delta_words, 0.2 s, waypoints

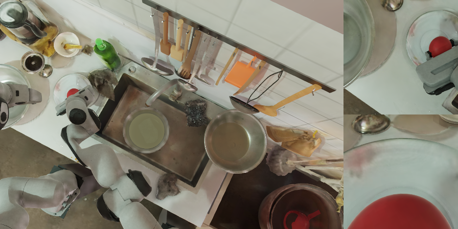R -486 1391 301, -35 80 49, 82 0 58, 66. L -594 1107 209, 0 100 0, 99 0 14, 77. Camera 1629, 0 99 15, 100 0 0

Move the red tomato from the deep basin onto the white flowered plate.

R down 6 away 4 tipaway 0 close 1 L away 2 tipaway 0 open 1
